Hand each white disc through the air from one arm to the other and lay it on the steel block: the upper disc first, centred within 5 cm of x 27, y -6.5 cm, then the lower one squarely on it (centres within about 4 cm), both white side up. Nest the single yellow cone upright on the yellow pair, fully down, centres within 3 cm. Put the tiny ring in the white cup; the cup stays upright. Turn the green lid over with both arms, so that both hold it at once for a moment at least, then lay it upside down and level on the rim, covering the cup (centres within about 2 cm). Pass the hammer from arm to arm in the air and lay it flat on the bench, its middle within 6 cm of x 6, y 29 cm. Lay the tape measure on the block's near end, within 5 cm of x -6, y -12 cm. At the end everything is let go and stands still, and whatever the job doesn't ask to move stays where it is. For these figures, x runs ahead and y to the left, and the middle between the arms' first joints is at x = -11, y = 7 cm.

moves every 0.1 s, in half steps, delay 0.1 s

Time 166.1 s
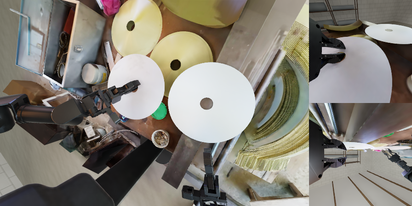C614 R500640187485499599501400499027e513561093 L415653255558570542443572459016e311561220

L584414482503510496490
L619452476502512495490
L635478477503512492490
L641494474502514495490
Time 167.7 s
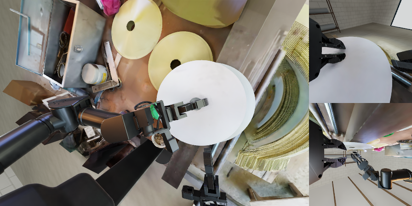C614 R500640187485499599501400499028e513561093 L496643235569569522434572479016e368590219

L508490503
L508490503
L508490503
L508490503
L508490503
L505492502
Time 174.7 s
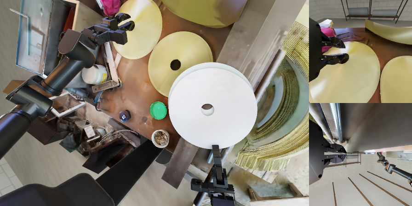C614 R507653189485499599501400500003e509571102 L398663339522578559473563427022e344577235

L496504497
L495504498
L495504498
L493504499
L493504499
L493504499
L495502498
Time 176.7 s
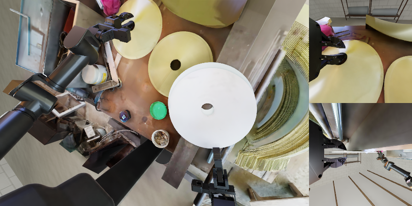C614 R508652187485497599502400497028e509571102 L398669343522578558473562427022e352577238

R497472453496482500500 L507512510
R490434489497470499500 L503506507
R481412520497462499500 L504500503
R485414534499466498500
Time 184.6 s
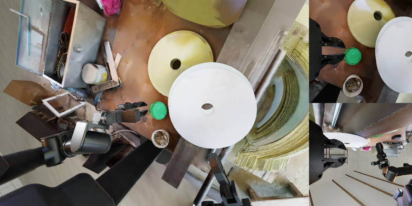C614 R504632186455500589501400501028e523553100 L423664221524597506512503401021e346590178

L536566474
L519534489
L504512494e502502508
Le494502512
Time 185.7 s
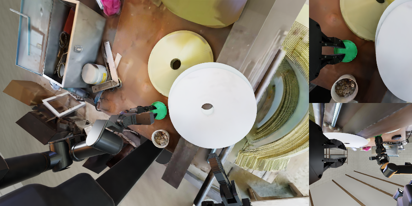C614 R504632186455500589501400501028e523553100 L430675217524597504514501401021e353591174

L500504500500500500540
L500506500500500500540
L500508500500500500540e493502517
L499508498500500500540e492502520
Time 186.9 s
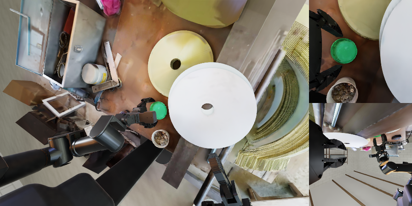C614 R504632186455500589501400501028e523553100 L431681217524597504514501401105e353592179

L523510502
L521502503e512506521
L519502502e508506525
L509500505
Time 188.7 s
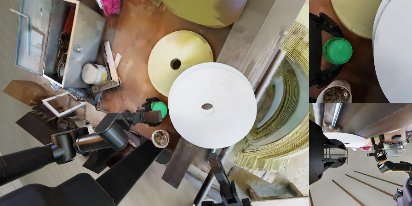C614 R504632186455500589501400501028e523553100 L436683218524597505513501401100e356593183

L496504497
L496504497
L496504497
L496504497
L496504497
L496504497
R492494511500494500540 L496484497
R485488519500488500540 L496464497
R479478530501484502540 L489422496
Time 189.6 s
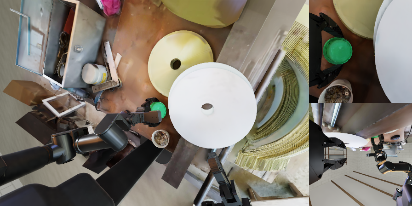C614 R502631187451501587501400501055e523553101 L434680217523597504514501401100e355593184

R475474536503482501540 L480392494
R473472540502480499539 L480374494498504492490
R473474540502478499528 L484368494498506486490
R475472541502480499515 L503386501493512468490
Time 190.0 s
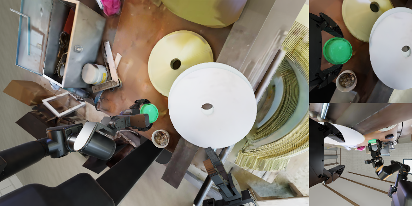C614 R497628193441501581502400502096e525554104 L430660217525597503513500401100e348592187

R475474541502480499505 L522408494485520451490
R474472539504480498500 L525426515487518446490e429462436
R475472541504480498500 L527440523488516448490e452468450
R476474538502480499500 L527450525486516449490
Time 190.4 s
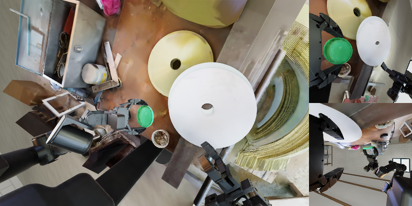C614 R491623200430501571501400502106e526556109 L436641216556582488495489401100e336587180

R477474540502480499500 L531452527486516449490
R476474538502480499500 L529456524486518447490
R474474539502480499500 L533454522486518447490e502508532
R474476537502480499500 L534456524486518449490e513516549
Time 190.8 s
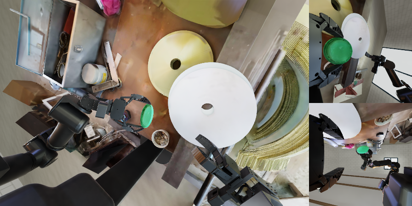C614 R485618207419500559501400502106e527559118 L445629219582547468473483405100e335586180

R474476537502480499500 L535454523488520448490
R474476539502478499500 L536454520486520447490
R474474539502478499500 L541452520486520447490
R474474539502480499500 L543452519486520447490e571526573
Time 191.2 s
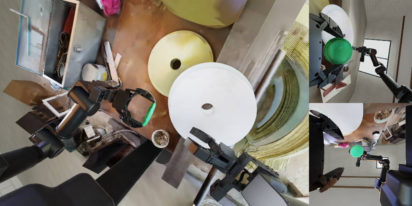C614 R479614213412500547501400502106e527561128 L451619221587515453455487412100e341589188

R475474536500480500500 L544450519485520445490e580520579
R480478532500484500500 L535464512490518456490
R484482528502488499500 L533470509492514466490
R493492512502494499500 L518484505496506482490e533502531
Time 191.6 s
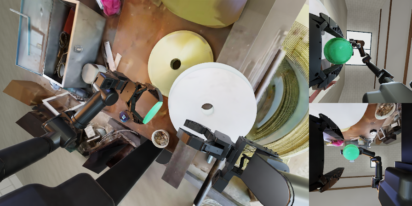C614 R474610220406500535501400502106e527562139 L458609224578478441440498420100e356593201

R498498505 L509494505e502498519
L499504498
hold
hold
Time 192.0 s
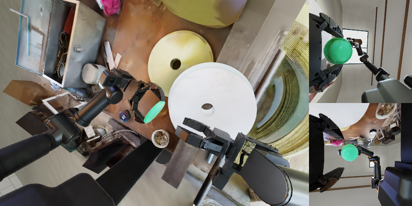C614 R474609221406500535501400501106e526562141 L459609225577476441440499420100e359593204

hold
R484502508
R465504515
R444502522
R437504526
R433504528
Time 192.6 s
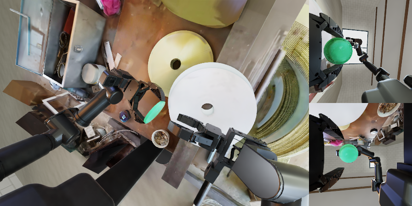C614 R466611224406501535500400501106e524564143 L459609225577476441440500420100e359594204

R433506528
R442502522
R451500517
R466498503
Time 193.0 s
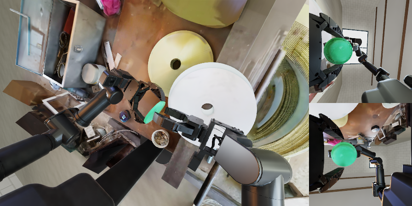C614 R453612230406501534500400501106e520569145 L459609224577476441440500420100e359594204

R475498490
R487500486
R494500487
R498498492
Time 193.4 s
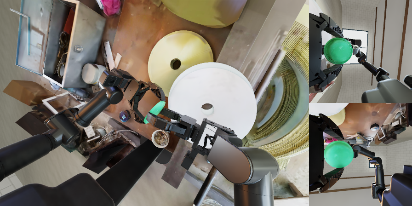C614 R449612228406500534500400501106e519570144 L459609224577476441440500420100e359594204

R500500496
hold
hold
hold
R502500499500500500472
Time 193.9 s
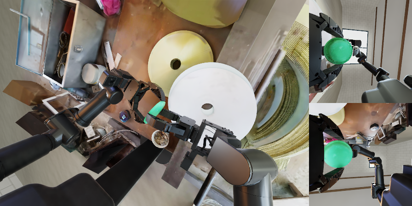C614 R449612228406500534500400501106e519570143 L459609224577476441440500420099e359594204

R502500499500500500472
R502500499500500500476
R500500500500500500479
R500500500500500500479
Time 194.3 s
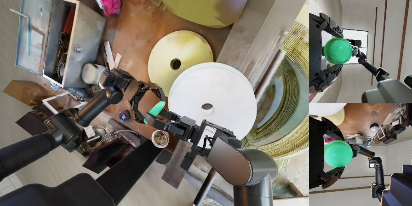C614 R449612228406500534501400501100e519570143 L459609224577476441440500420100e359594204

R500500500500500500479
L500498500500500500514
R502502499 L498498501500500500506
L498500501500500500505e482494522
Le478492528
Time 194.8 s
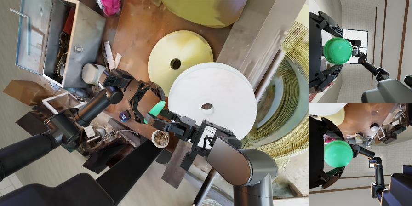C614 R449612228406500534501400501100e519570143 L459608225578475442440500420103e359593204

R516500488 L477506511
R532502474497500499490 L458502529
R521520461474514497490 L425524523503494512500
R499534452454526496490 L402546509506486522500e394474487
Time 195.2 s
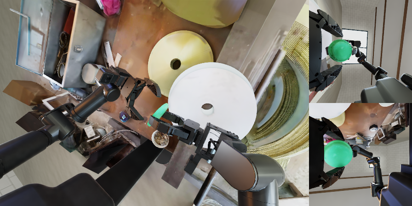C614 R453612225407502536500400505100e521569139 L454609228578476442440500420105e352591208

R485542441446530495490 L386568480508480530500e368460461
R479542443446532495490 L384572463509478533500
R475540443445532497490 L383576454508478536500
R474542441445530497490 L382574457508476536500
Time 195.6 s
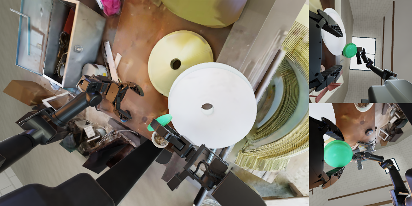C614 R451622215420525554502411545100e523564117 L431623225590500456456494410105e328582199

R472540442445530497490 L382574457510476535500
R470538443445530497490 L381574455508478536500
R468536442445530497490 L383572459508478534500
R469534444445530497490 L383572459508476534500
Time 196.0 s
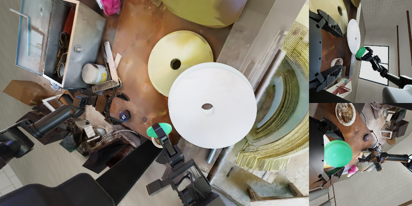C614 R448631206435550556514435574100e522558104 L408638217593525473475493404105e312569187

R469532444445530497490 L383572459508476536500
R469532446447530497490 L382572457508476536500
R468532447448532498490 L383570459509476533500
R463530451447532501490 L383572459508476534500
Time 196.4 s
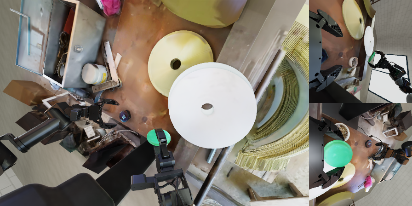C614 R444640195450574546531466589100e518560100 L386653210587548493493497400105e305558175

R463534451448532498490 L402558467505480529500
R465536455449532496490 L423546473504484522500
R462558458458524491490 L458524487503492512500
R466580470468514484490 L483508493
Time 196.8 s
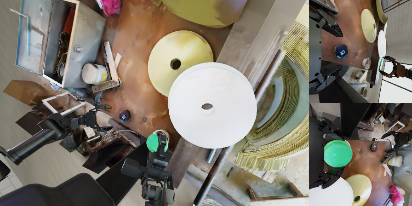C614 R440649185461588528549494587100e509571102 L372662205579561503504500400105e305553168

R474592470478506482490 L496500502
R477588480488500484490 L496502500
R489570487493498490490
R494550496
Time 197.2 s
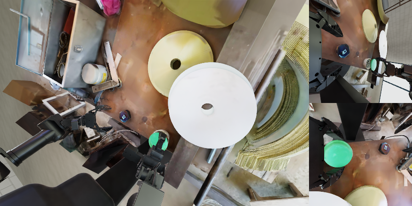C614 R436666180473595517552500585100e499582110 L371662205579561504505500400105e305553167

R500534500
R498524501
R498512501
R496502502
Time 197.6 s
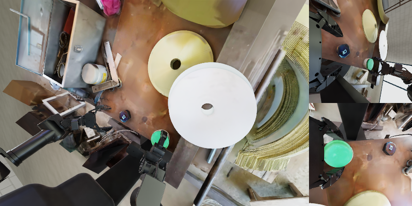C614 R436672180474595516552500585100e497583111 L371662205579561504505500400105e305553167

hold
hold
hold
hold
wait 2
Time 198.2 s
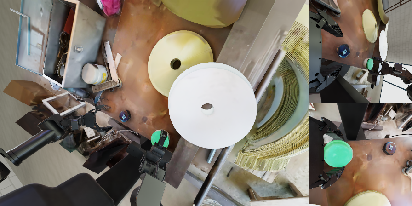C614 R436672180473595516552500585100e496584111 L371662205579561504505500400105e306554167

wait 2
R500500500499500498514 L513518500
R502500499499500498506 L529536500
R501500502500500500505 L545550501
L549556501
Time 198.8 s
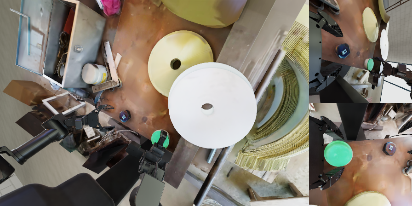C614 R436672180474595515552501585103e496584111 L374667205579562504504500400105e308557168

R504474500 L548548503
R505450497 L543538502
R514422498 L532528502
R522408494 L524522499
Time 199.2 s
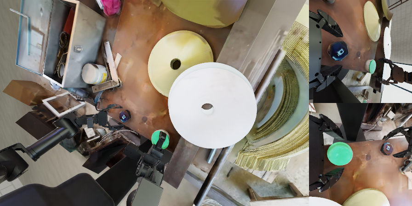C614 R436665179474595515553501585105e498583111 L382676205579561504504501400105e313566169

R526404494 L513512500
R528404493e537480511 L507506497
R524420495e528486511 L501502497
R514440493
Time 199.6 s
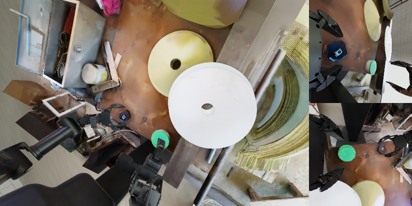C614 R441647178474595515553501585105e505580113 L384678206579561504504501400105e315568169

R509470496
R505492497
R505500497
R504500500
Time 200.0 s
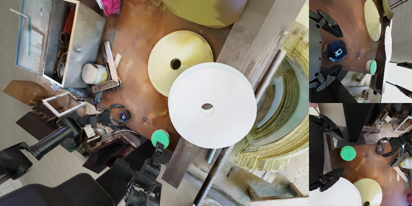C614 R442641177473595515552501585105e507579115 L384678206579561504504501400105e315568169

hold
R504502500
R504502500
R504502500
R504502500
R504502500
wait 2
L503500501500500500460
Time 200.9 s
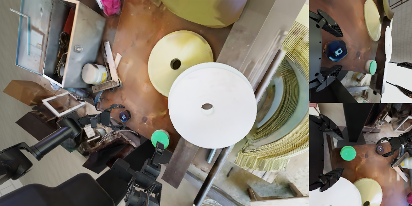C614 R443641177473595515552501585105e507579114 L384678205579561504505500400105e315568169

L503502501500500500460
L502500499500500500460
L501500502500500500464
L500500500500500500471
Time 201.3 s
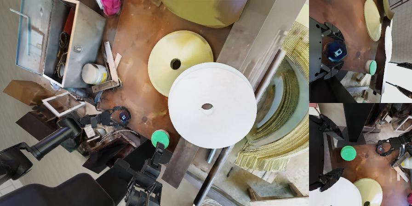C614 R443641177474595515552501585105e507578113 L385678205579561504505500400080e315568169

L500500500500500500471
R536498505508512507460 L515468495500500500471
R571498508517522516460 L531438490
R620500504524538522460e490362299 L562412472502510499490
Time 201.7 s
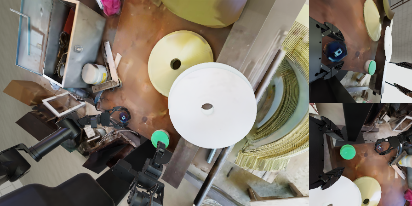C614 R445641179471594520554499584094e506575107 L386675205578562504505500400080e314566167

R654498510532546529460e479338313 L580408459502518499490
R688496512538556533461e464336333 L602422444501528497490
R722492513544566536471e444356356 L609446432499536498490
R747488505548578535483e416388376 L617454430500540496490
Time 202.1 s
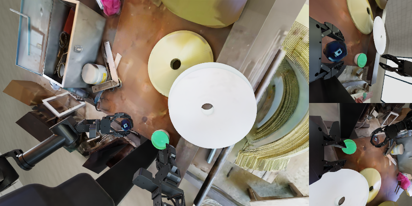C614 R459643182460583538569500573036e500559081 L405659193577563489487499401080e312560162

R762484496548590530494e394428400 L619454434502540495490
R746492470543594519500e379460423 L617454435501540497490
R695506448529588510500e376488451 L619452434501540497490
R609520441516572506500 L622452435502540495490e552568530
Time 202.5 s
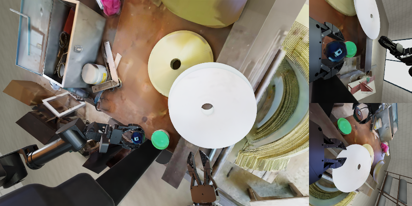C614 R494640182476563574595498532031e485551069 L424653181572563471463499407080e317566164

R563512456515564504500 L621454433500540496490e566574535
R553516454513564505500 L615462434500536496490
R552520455513564505500 L613466435502530495490
R531564485511546504500 L596486432501520497490
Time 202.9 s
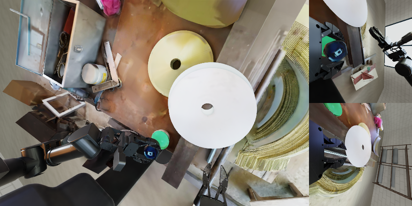C614 R511643171517552583598500480031e464556068 L448646165561563452438500421080e331580168

R514606515506530504500 L588496429499512498490
R501602535504516503500 L574510429499506498490e559530512
R494582534503506501500e522560545 L571514430e553526519
R496544520e532528520 L552526446
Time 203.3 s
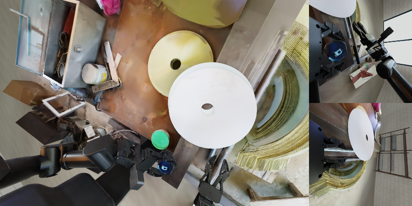C614 R513660174528550582595501467031e457566075 L463646153560562449436500424080e343586168

R496516506 L540530459
L521530483
L506524495e509514538
L503512501e502512537
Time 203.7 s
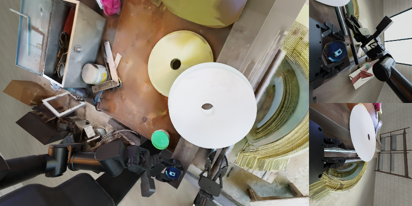C614 R512664176528550582595501468031e461569077 L470652146560561449435500424080e350589169

Re510496497 L497508504
Re510496497
hold
hold
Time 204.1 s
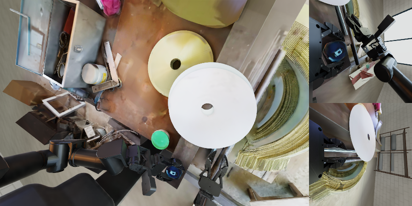C614 R512663176528550582595501467031e462569077 L470653146560562449435500424080e350590173

hold
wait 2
R499514521 L500500500500500500526
R497526539 L500500500500500500526
R496536562 L498500501500500500523
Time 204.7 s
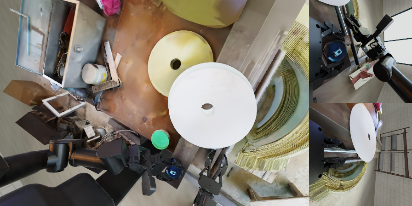C614 R512665178528551582595501467031e463571079 L470653146560561449435501424087e349590174

R498544570 L499500503500500500512e498506528
R502536559e524538544 L476484523e474502539
R506526544e527526533 L453466545
R509524533 L435456572
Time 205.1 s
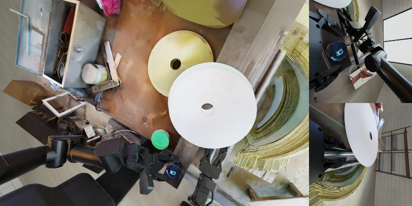C614 R512674189528550582594501467031e465579088 L465649150560561448434501425105e344589179

R508522531 L424456592
R509516527 L422466611
R504512522 L427470615
R502506513e517504507 L428472617
